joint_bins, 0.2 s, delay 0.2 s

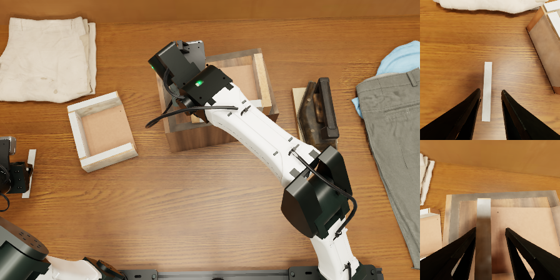R joints 42 124 115 -52 23 30, 438 52 179, 60 0 -80, 8 -99 6, 49. L joints 53 99 55 -24 26 47, 277 494 54, 55 -1 -84, 1 -100 2, 36. Camera 27 23 907, 35 0 -94, -2 -100 -1

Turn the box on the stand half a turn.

125 111 118 120 113 105 136 128 128 128 128 128 128 97
